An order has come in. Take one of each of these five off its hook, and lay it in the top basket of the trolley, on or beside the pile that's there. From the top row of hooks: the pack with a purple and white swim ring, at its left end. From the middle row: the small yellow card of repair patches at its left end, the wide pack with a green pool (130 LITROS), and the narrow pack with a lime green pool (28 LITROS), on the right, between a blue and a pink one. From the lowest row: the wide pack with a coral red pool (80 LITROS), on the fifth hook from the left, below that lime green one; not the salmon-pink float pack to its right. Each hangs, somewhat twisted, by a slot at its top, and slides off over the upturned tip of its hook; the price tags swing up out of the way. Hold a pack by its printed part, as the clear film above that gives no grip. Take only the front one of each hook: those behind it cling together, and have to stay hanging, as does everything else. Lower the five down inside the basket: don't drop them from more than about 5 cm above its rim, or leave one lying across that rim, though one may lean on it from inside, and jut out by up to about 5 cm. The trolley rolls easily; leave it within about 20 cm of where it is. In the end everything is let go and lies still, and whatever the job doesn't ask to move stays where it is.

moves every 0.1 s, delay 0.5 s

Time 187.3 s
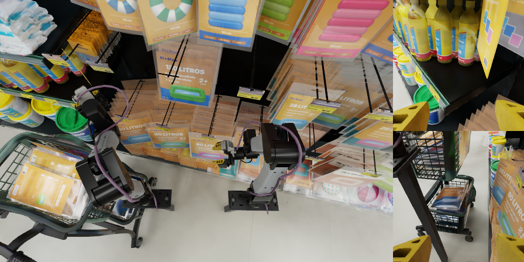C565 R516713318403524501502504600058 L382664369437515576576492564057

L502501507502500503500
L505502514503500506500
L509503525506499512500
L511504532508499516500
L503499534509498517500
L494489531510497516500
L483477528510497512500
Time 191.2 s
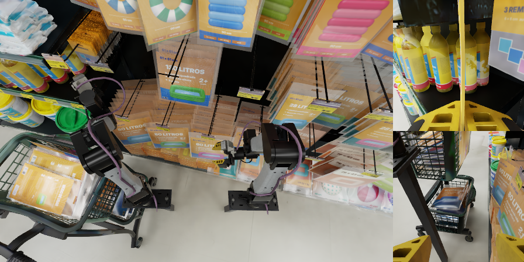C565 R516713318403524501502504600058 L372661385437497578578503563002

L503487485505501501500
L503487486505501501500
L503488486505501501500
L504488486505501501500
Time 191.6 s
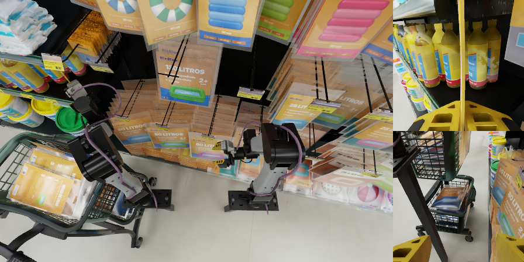C565 R516713318403524501502504600058 L368662377435498576576504565002

L504485488505501501500
L505484491506500502500
L505484493506500502500
L506486494505500501500
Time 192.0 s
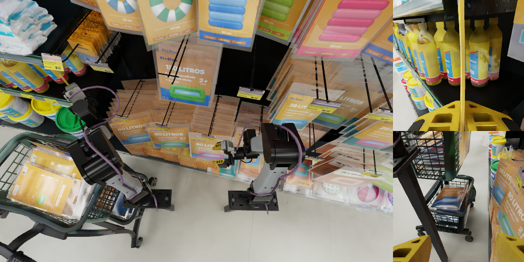C565 R516713318403524501502504600058 L367663374435499576576504565002

L505487494505500501500
L505487494505500501500
L505488495504500501500
L503490497503500501500
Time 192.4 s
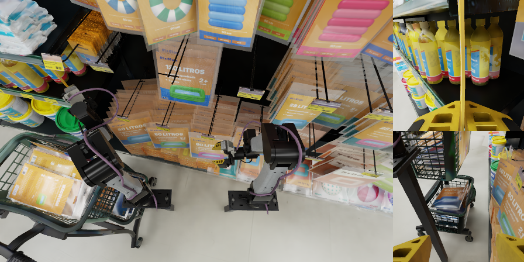C565 R516713318403524501502504600058 L367663373435499576576503565002

L501495499
hold
L500503500
L500503500
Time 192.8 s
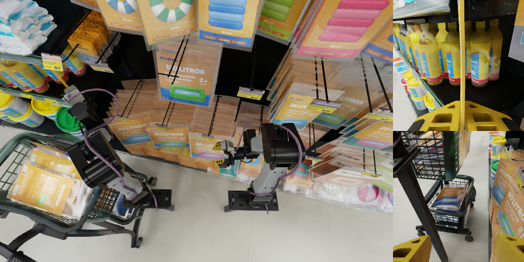C565 R516713318403524501502504600058 L368661372435497576576502565002

L499503500
L499502500
hold
hold
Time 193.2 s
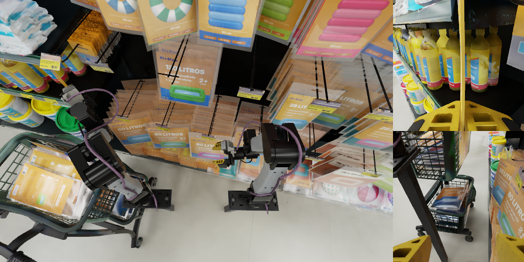C565 R516713318403524501502504600058 L368659371435494576576501565002

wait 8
L498508495496498498500
L496515489493495495500
L495524480488491492500
L494530471484488490500
L493531464481485489500
L492533459479484488500
L491533455477483487500
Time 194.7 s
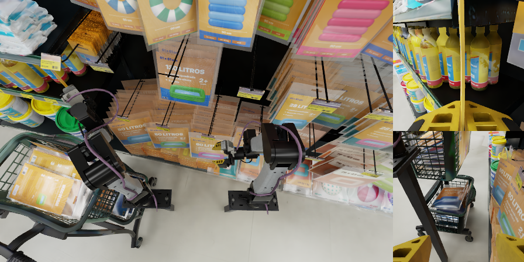C565 R516713318403524501502504600058 L368660371435497576576502565002

L491533451476483487500
L489529449476482487500
L489523449476482487500
L487515449477482488500
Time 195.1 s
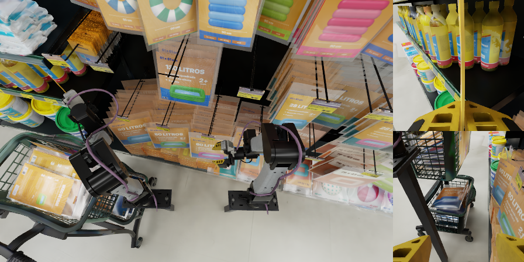C565 R516713318403524501502504600058 L367667364429512569570504572002

L486507450478482489500
L486504449478481489500
L487504448478481489500
L488505448478481489500
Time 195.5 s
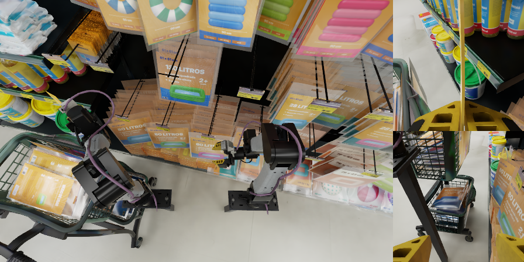C565 R516713318403524501502504600058 L365674352422532554560512579002

L489507448478481488500
L489511449478481487500
L490515450477481486500
L491517451477481485500
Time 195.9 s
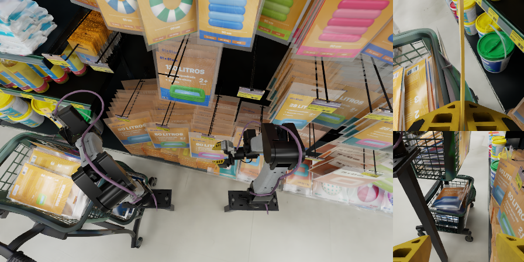C565 R516713318403524501502504600058 L360678337420552529547525585002

L492516451477481485500
L492515452477481486500
L493514451477481486500
L493515452478481486500
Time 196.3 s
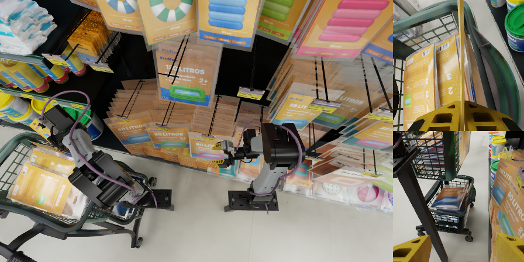C565 R516713318403524501502504600058 L355677323422563504535536586002

L493515452478481486500
L492518453478481485500
L491520454478481485500
L492524457479482485500
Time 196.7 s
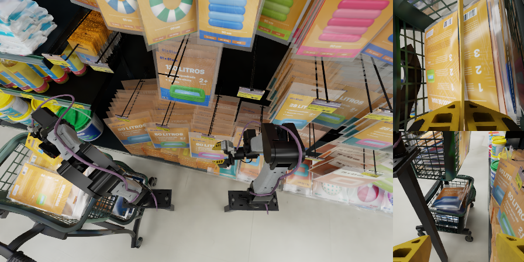C565 R516713318403524501502504600058 L351682310433571479526549583002

L495523460481484486500
L500517469485488489500
L499513476488492492500
L498510482490494494500
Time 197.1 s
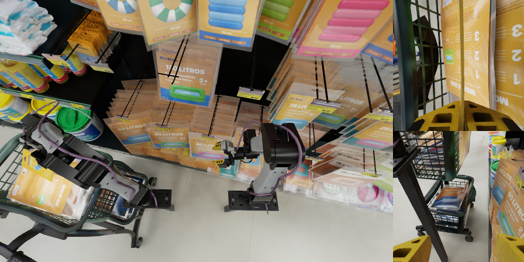C565 R516713318403524501502504600058 L346688298450574455519560577002

L495510486492495496500
L495511487492496496500
L497510488493496496500
L497508489493497496500
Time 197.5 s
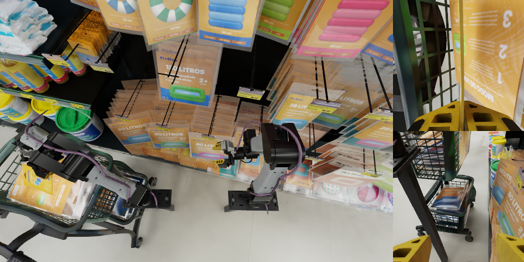C565 R516713318403524501502504600058 L342696289465572440516567572002

L497507489494497496500
L498506489494497496500
L499507489493497496500
L500506490494497496500
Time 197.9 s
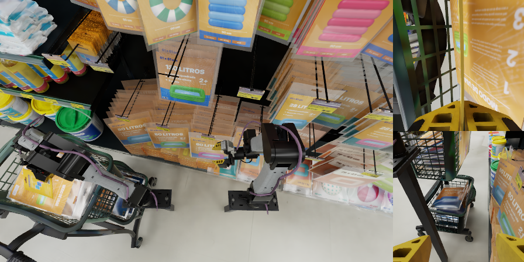C565 R516713318403524501502504600058 L340700286471571436516570570002

L501504491494498496500
L502502491494498497500
L503500492494499497500
L503501492494499497500
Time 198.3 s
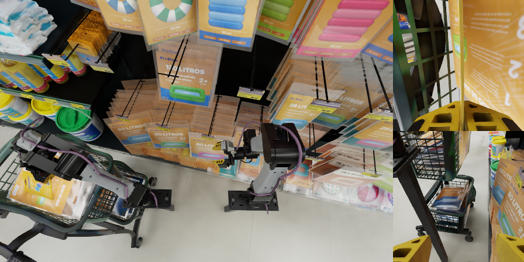C565 R516713318403524501502504600058 L339702285473571435515570570002

L504501492494499497500
L504501492494499497500
L503501493495499497500
L502500495497499498500
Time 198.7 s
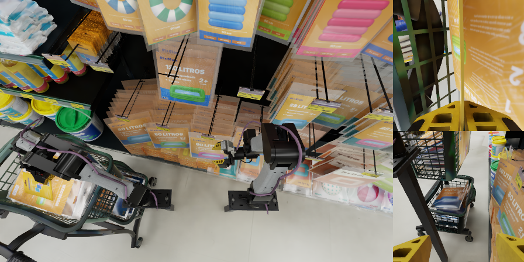C565 R516713318403524501502504600058 L338703285474571434515570570002

L501499497
hold
hold
hold
hold
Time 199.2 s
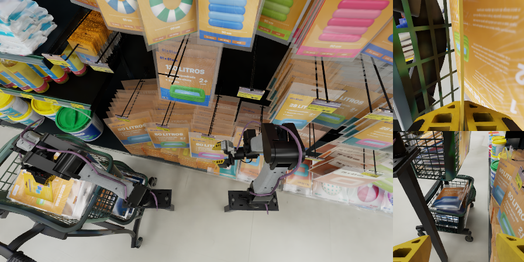C565 R516713318403524501502504600058 L338704283476568431516573567002

hold
L500500501500500500539
L500500501500500500539
L500500501500500500526
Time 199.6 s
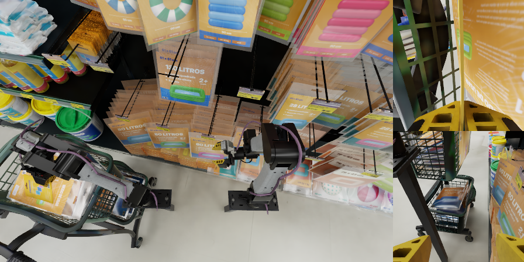C565 R516713318403524501502504600058 L339703282477568430516573566002

hold
hold
hold
L502496505
L503492509
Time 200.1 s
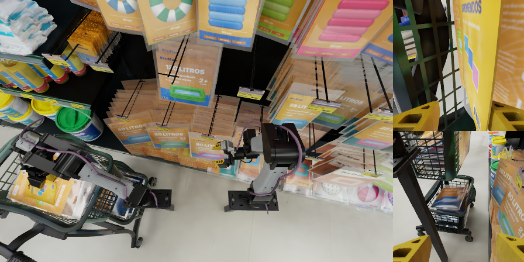C565 R516713318403524501502504600058 L338703282477568430516573566039

L506485517
L509480523
L512470527501502500500
L514462525501503501500
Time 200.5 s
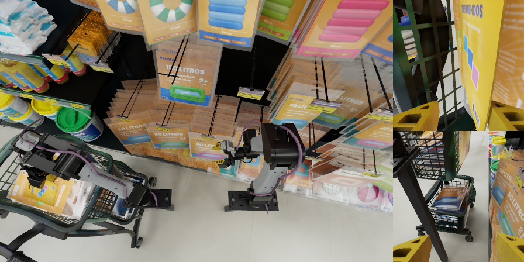C565 R516713318403524501502504600058 L339703282477568430516573566040

L514451517502505502500
L513439511503507504500
L512427508504508507500
L510418507505510509500
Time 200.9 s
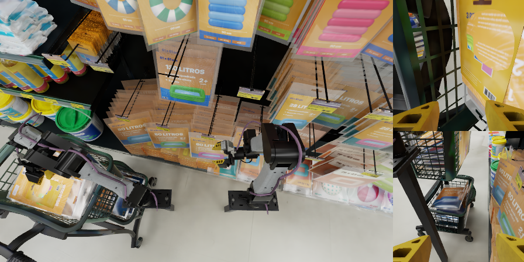C565 R516713318403524501502504600058 L338698287475568431515573566040

L508438505503508507500
L508463501501506503500
L507485498499503499500
L505494499499503498500
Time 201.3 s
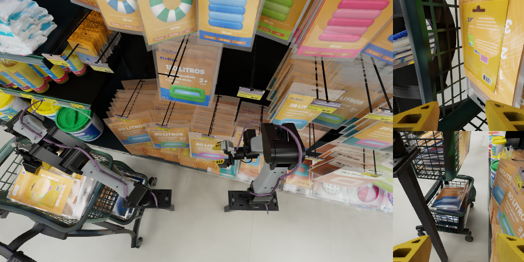C565 R516713318403524501502504600058 L340687294471568432516573566040

L504494499
L503494500
L503494500
L502494500
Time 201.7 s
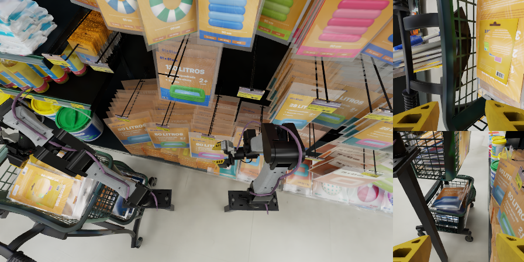C565 R516713318403524501502504600058 L341670296461567437514572568040

L502495500
L501498501
hold
L499502501
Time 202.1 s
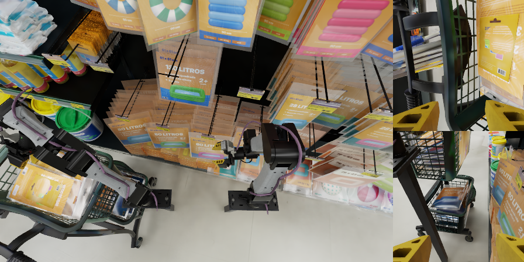C565 R516713318403524501502504600058 L342670296462567437517572567040

L499502501
hold
hold
hold
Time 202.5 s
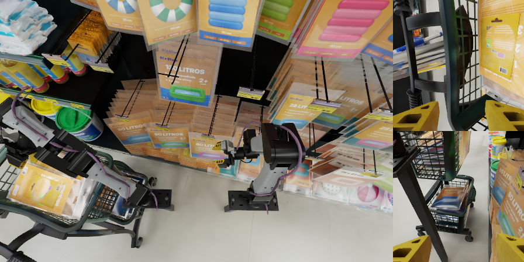C565 R516713318403524501502504600058 L343668295461567438517572567040

hold
hold
hold
hold
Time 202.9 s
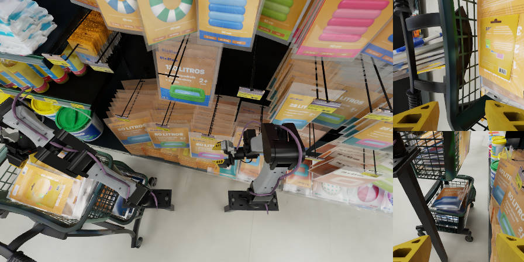C565 R516713318403524501502504600058 L342668296460567438517572567040

hold
hold
hold
hold
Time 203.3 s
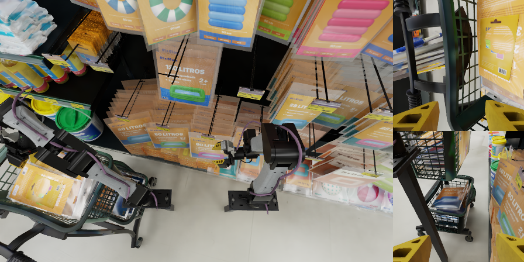C565 R516713318403524501502504600058 L342668296460567438517572567040

hold
hold
hold
hold
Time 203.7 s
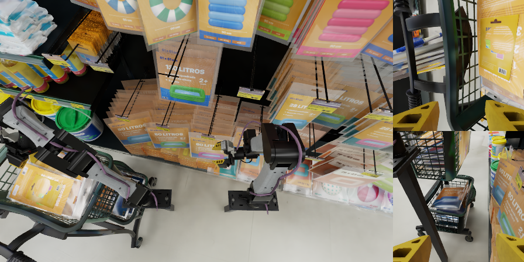C565 R516713318403524501502504600058 L342668296460567438517572567040

done
